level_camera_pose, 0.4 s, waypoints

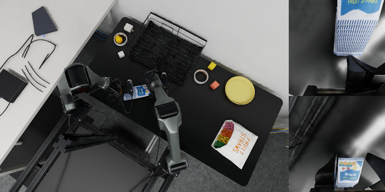R 44 1047 271, 4 100 -1, 16 -2 -99, 85. L -148 1063 236, 8 100 2, 15 0 -99, 0. Camera 1081, 0 98 21, 100 0 0
R511762318504600499516498401085 L463766309508600502515500401000

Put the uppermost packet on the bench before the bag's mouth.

R511760318504600499516498401066
